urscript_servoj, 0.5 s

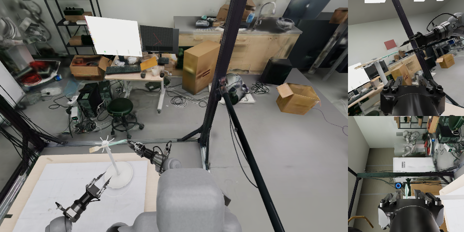R joints -25 78 -16 115 127 5 36, 475 236 418, 53 85 0, 0 0 -100, 34. L joints 112 -63 -86 -122 -42 -13 56, 327 340 335, 83 -56 0, -51 -76 -41, 38. Camera -96 16 1249, 68 -5 -73, -5 -100 2
servoj([-0.4416, 1.3661, -0.2872, 2.0150, 2.2167, 0.0830, 0.6342]) # right
rq_move(157) # right
servoj([1.9475, -1.1047, -1.4947, -2.1308, -0.7296, -0.2275, 0.9802]) # left
rq_move(144) # left

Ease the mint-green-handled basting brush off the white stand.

servoj([-0.3599, 1.3716, -0.3487, 1.9545, 2.2597, 0.1357, 0.5906]) # right
rq_move(184) # right
rq_move(146) # left
